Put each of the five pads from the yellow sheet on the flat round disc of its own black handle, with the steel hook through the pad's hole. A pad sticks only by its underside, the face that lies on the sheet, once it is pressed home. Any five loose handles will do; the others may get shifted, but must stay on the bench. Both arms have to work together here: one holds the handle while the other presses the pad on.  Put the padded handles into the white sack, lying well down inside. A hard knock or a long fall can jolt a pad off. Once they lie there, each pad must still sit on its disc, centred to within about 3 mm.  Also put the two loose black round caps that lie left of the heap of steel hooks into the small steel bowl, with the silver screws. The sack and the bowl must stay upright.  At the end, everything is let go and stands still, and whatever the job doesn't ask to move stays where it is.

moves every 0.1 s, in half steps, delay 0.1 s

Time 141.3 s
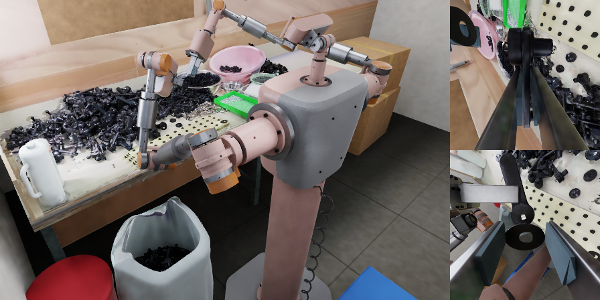C534 R462619558461580455521555581038e565591581 L449627553521561577471579445006e432656461

hold
hold
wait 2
R485510496
R474518491
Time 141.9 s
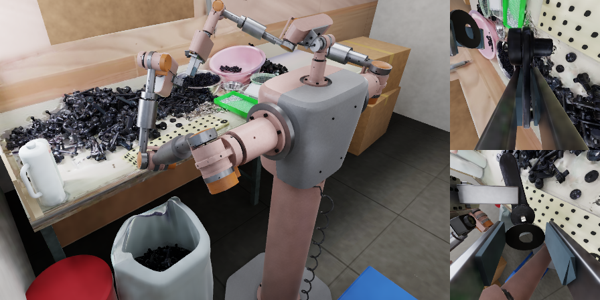C534 R460620557461580455521555580038e564591579 L449627553521561577471579445006e432656461

R476518488
R485516487
R491516489
R495510493
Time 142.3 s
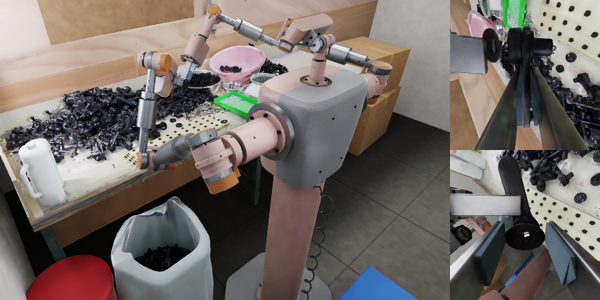C534 R457623555461580455521556580038e562591576 L449627553521561577471579445006e432656461

R497510495
R497510495
R497508495
R497508495
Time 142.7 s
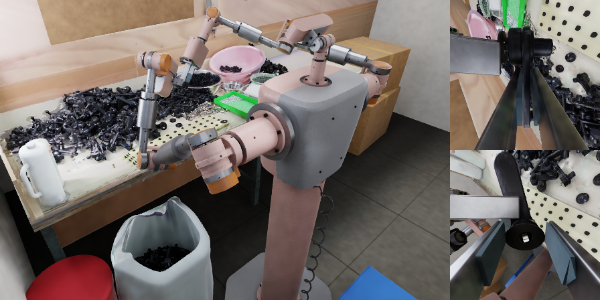C534 R456625554461580455521556580038e561593575 L449627552521561576471578445006e432656461

R497510495
R497510495
R498506496
hold
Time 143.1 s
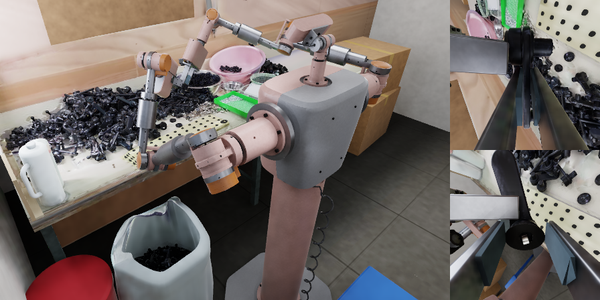C534 R455626554460580455521556580038e561594576 L449628552521562576470578445006e432656461

hold
hold
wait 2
R500500500498500499521
R500500500498500499521
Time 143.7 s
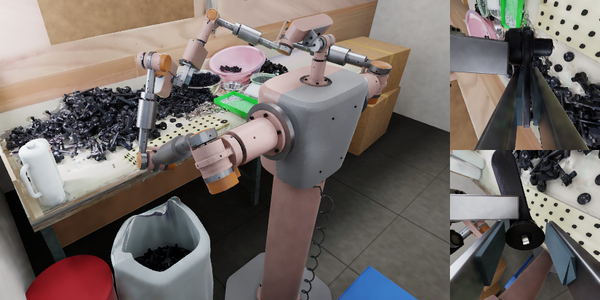C534 R455627553461580455522556580056e561594575 L449627553521561577472579445006e432656461

R498500499500500500505
hold
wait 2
R511480512
R522460524
